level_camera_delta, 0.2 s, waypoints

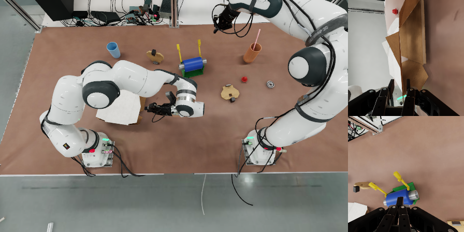R 242 764 782, -37 93 5, 92 37 -13, 1. L -176 919 332, -92 37 14, 35 93 -13, 30. Camera 1051, -1 95 30, 100 1 0

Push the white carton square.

R500500500500500500501 L484503502508498501501
